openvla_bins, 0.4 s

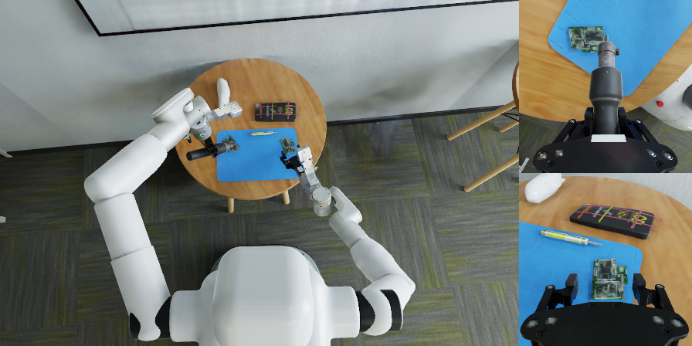R 117 -79 1362, -32 -68 66, 93 -35 9, 55. L -167 -76 1263, 6 36 93, 62 72 -31, 29. Camera 1319, -2 -30 -95

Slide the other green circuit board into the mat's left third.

129 128 128 128 128 128 199 128 128 128 128 128 128 0
